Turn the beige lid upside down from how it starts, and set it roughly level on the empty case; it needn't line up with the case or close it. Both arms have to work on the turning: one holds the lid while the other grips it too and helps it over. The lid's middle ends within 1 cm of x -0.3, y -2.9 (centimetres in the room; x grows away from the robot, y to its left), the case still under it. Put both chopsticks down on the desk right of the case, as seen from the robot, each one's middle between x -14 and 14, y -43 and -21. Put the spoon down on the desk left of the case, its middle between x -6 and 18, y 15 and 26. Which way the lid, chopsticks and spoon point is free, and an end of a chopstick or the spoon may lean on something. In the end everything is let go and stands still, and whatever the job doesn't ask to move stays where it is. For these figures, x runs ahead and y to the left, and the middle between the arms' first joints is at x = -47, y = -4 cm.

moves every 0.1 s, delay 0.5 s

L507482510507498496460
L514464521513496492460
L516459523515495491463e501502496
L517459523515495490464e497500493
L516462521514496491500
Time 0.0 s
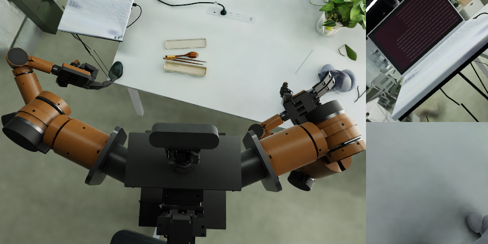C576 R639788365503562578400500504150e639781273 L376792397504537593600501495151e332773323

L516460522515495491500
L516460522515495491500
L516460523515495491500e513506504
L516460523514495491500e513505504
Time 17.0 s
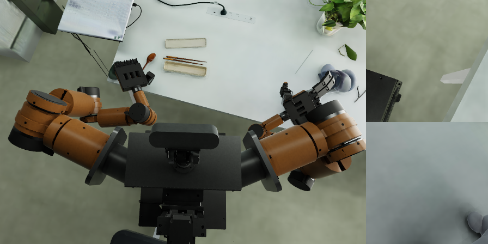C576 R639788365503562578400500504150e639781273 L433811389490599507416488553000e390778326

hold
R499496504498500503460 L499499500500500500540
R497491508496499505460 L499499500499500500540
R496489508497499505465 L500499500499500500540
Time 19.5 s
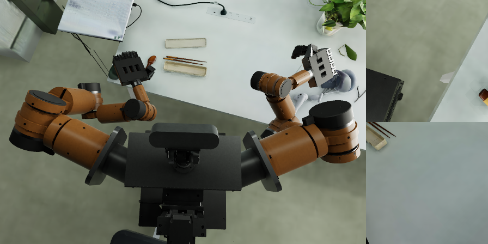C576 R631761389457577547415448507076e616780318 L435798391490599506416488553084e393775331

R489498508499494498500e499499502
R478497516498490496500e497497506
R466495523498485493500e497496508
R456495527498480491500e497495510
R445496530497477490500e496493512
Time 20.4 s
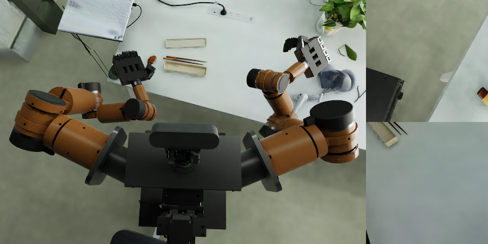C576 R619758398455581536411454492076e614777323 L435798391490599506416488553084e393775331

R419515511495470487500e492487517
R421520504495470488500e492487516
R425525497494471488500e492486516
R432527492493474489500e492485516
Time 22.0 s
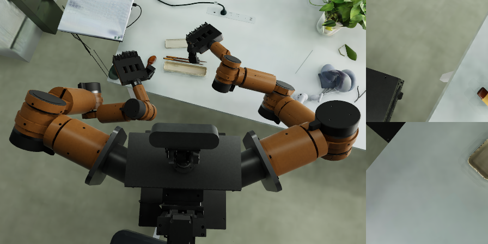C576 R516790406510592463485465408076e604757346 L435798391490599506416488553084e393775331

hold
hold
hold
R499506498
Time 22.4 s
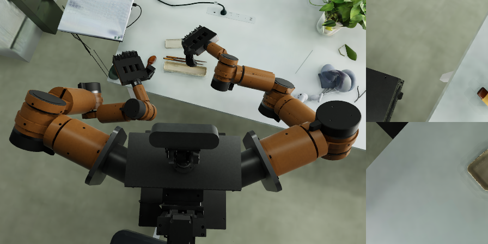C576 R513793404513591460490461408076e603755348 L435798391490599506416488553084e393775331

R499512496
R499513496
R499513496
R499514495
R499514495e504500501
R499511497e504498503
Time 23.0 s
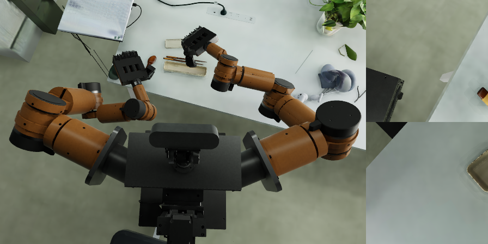C576 R512795403513591460490461408076e603756347 L435798391490599506416488553084e393775331

R501510500
R501512500
R501510500
R500508500
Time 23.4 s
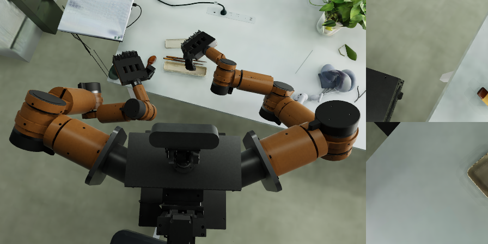C576 R512801401512591460490461409076e604758345 L435798391490599506416488553084e393775331

R500507500
R500506500e502497504
R500506500e503496505
R501506501
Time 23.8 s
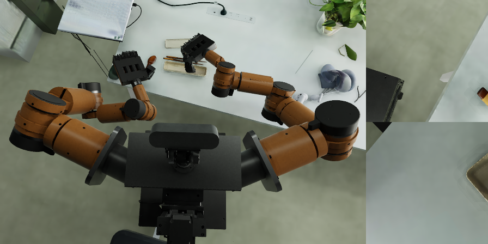C576 R512805401513591460490461408076e605758345 L435798391490599506416488553084e393775331

R505504501
R509502501
R512501501
R514500500
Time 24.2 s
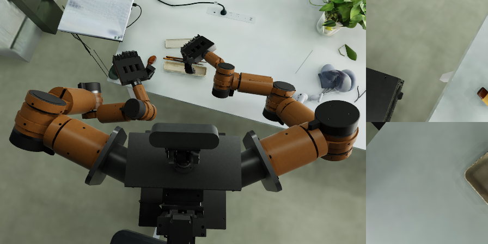C576 R511808401512591460490461409075e606759345 L435798391490599506416488553084e393775331

R514500500
R514501500
R515501500
R514500500
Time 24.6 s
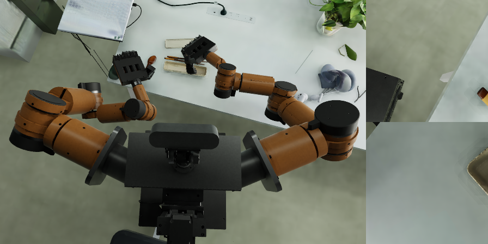C576 R514809401513591460490461408075e608759346 L435798391490599506416488553084e393775331

R514500500
R511501500
R511501500
R514500500
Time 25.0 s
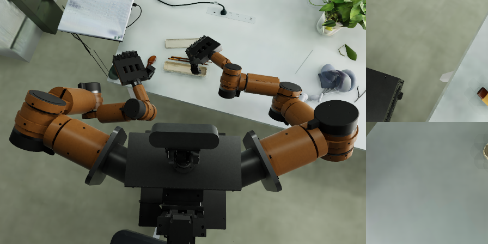C576 R520809401513591460490461408075e614761346 L435798391490599506416488553084e393775331

R515500500
R514501500
R514501500
R515500500
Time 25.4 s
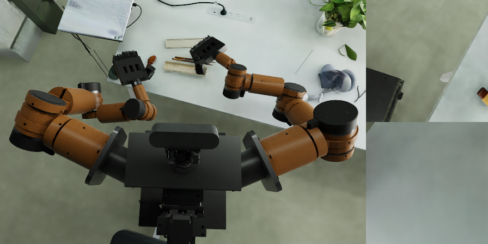C576 R525809401513591460490461408075e619762345 L435798391490599506416488553084e393775331

R515500500
R511501500
R511501500
R513500500
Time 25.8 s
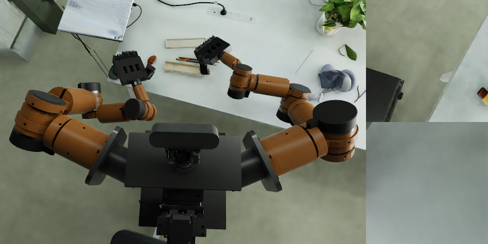C576 R530809400513591460490461408075e624763345 L435798391490599506416488553084e393775331

R514500500
R514501500
R514501499
R514500499
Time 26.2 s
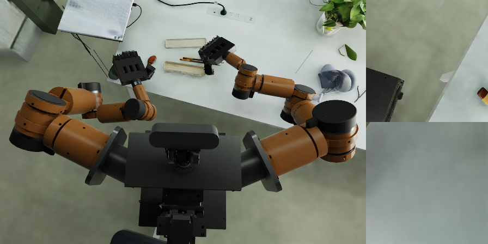C576 R536809400513591460490461408075e630763344 L435798391490599506416488553084e393775331

R515500500
R511501500
R511501500
R514500500
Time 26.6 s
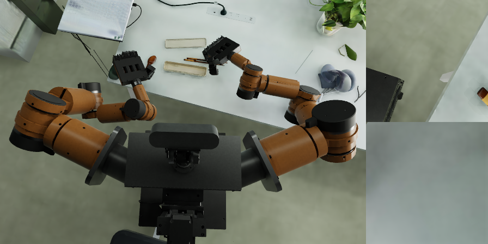C576 R541809400513591460490461408075e634764343 L435798391490599506416488553084e393775331

R515500500
R514501500
R514501500
R514500500
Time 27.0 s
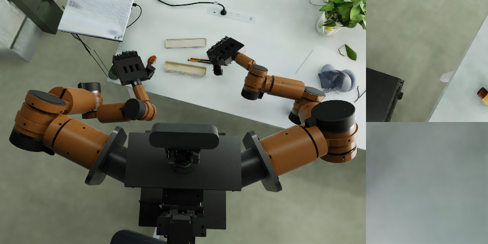C576 R547809399513591460490461408075e640764341 L435798391490599506416488553084e393775331

R514500500
R511501500
R512501499
R513500499
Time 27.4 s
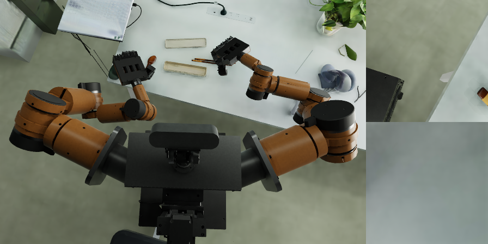C576 R553809399513591460490461408075e645763340 L435798391490599506416488553084e393775331

R514500500
R514500500
R514501500
R515501500
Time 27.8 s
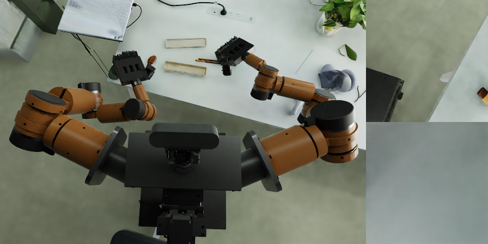C576 R559809399513591460490461408075e650763338 L435798391490599506416488553084e393775331

R515500500
R511500500
R510500500
R511501499
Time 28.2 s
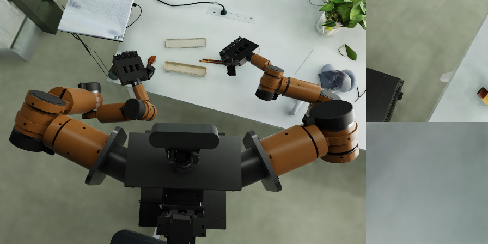C576 R565809398513591460490461408075e655762336 L435798391490599506416488553084e393775331

R507494500
R502487500
R500478500
R500471500
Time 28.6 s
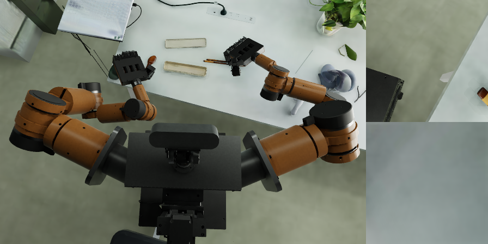C576 R569809398513591460490461408075e659761334 L435798391490599506416488553084e393775331

R495463506e489491517
R489456511e481489524
R491472507
R497492503
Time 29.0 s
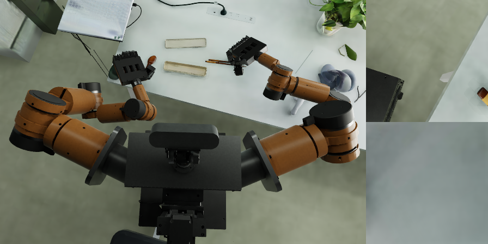C576 R572805398513591460490461409075e662759335 L435798391490599506416488553084e393775331

hold
hold
L503500503501501501500e501499501
L509498510502503501500e502498503
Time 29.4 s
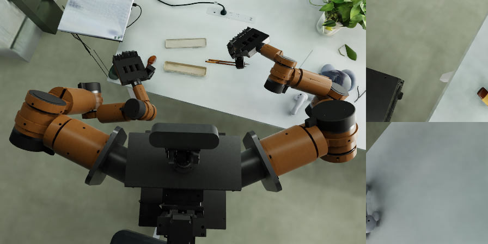C576 R570790400513591460490461409075e659755342 L435798391490599506416488553084e393775331

L517494519504506502500e504496506
L524492527506509503500e505494510
L532492533507511503500e506492512
L539492538507514504500e507490514
L543494539506516505500e508488516
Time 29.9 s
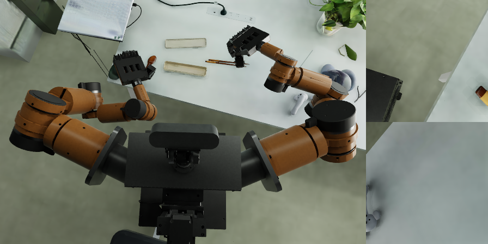C576 R570789401513591460490461408075e658754343 L435798392490599507416488554084e393775331

L547497540505517505500e509486518
L550500540504517504500e510484518
L550504539502518503500e510483518
L548507536500518503500e509482519
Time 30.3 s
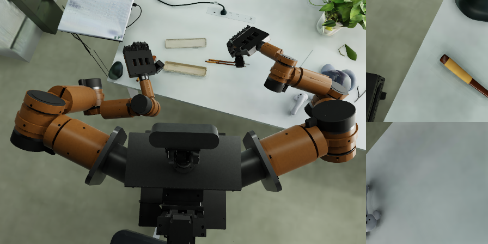C576 R570789401513591460490461408075e658754343 L449795405488598518427479565084e396772336

L542510532498517503500e510481518
L539513529496516502500e509480517
L533515525495514501500e510480515
L528514520494513501500e509480514
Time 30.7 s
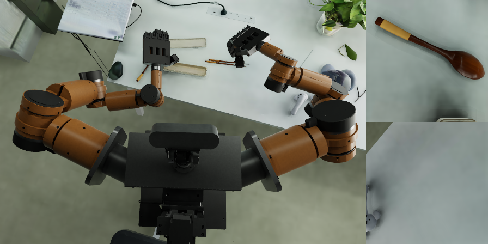C576 R570789401513591460490461408075e658754343 L471794421489595528448470580084e400766343

L523513517492512500500e507481514
L518511514492510499500e506482512
L512509511493508499500e506484510
L510507508493507499500e504486508
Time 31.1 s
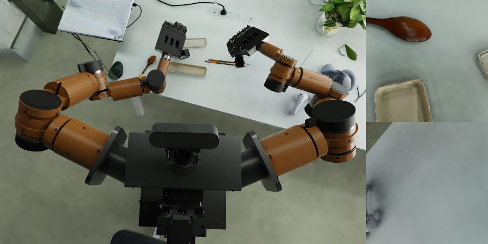C576 R570789401513591460490461408075e658754343 L491800434493596526472473592084e404758350

L507505506494505499500e504488506
L504503504495503499500e503491505
L502501502498502499500e501495503
Le500498501
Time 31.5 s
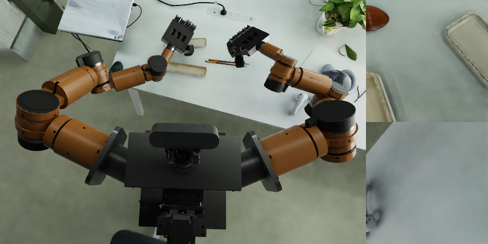C576 R570789401513591460490461408075e658754343 L501806440497599515489484598084e407750356

hold
hold
hold
hold
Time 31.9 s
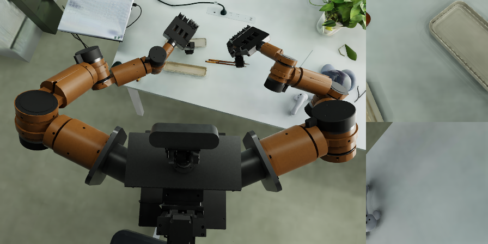C576 R570789401513591460490461408075e658754343 L504809442499600507496493600084e409745358

R500500500500499499513
R500500500500499499513 L500502499
L500503499
L500503500
L500502500
Re497506497 L500502499
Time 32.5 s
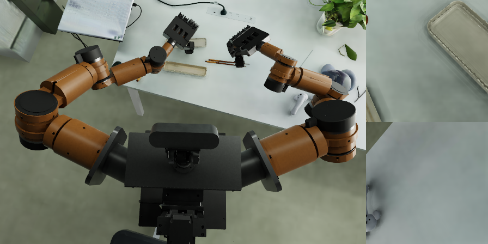C576 R570789401513591460490461408075e658754343 L504809442500600507496493600084e409745358

Re496507496 L500502499
L499502500
L499502500
L500503500
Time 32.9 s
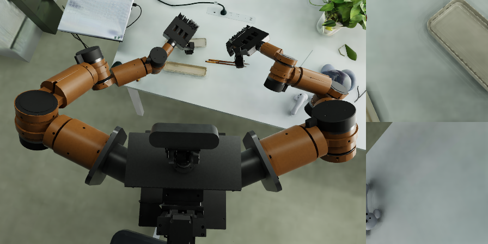C576 R570789401514591460490461408089e658754343 L504810442500600507496493600084e410745358

L500503500
L500502500e501506496
L500502500e501506496
Re496506497 L500504499
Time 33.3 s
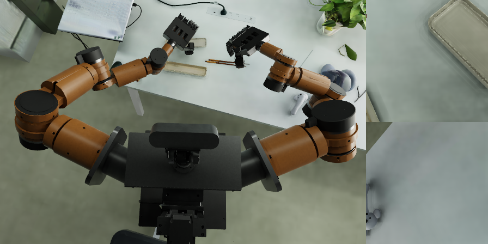C576 R570789401514591460490461408089e657755342 L504810441500600507497493600084e410746357

Re496507496 L500503499
L500502500
L500502500
L500503500
